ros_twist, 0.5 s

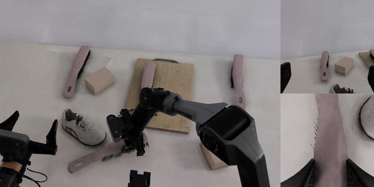R 242 77 55, -18 38 -91, 89 46 2, 36. L 182 296 234, 100 -4 -4, -4 -99 -14, 100. Camera -222 -38 885, 63 8 -77, 13 -99 0

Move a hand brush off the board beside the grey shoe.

right_twist: {linear: {x: 0.001, y: -0.001, z: -0.007}, angular: {x: 0.00, y: 0.00, z: 0.00}}
right_gripper: {position: 0.000}
left_twist: {linear: {x: 0.000, y: 0.000, z: 0.000}, angular: {x: 0.00, y: 0.00, z: 0.00}}
left_gripper: {position: 0.100}
